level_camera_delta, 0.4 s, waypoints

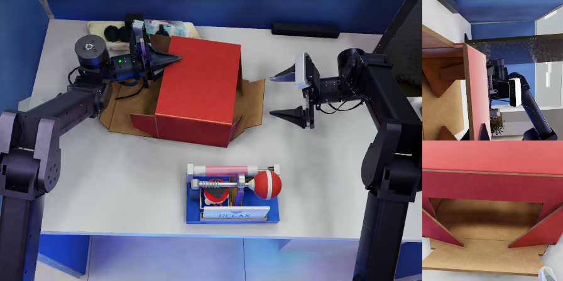R 191 781 488, -94 34 7, 7 0 100, 87. L -40 745 555, 97 -2 25, -1 -100 -4, 3. Camera 868, 5 90 43, 100 -5 0

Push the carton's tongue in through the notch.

R505507499499500496501 L509511492496504501497
